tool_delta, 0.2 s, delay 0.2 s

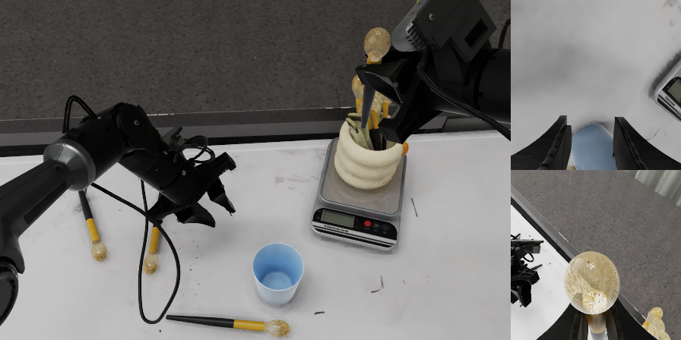R 119 331 367, -59 46 66, 63 -24 74, 13. L -58 627 377, 50 87 1, 79 -46 40, 29. Camera 717, 0 81 59, 100 0 0

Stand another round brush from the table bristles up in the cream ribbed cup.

R509570523490495524487 L550449486531516529501
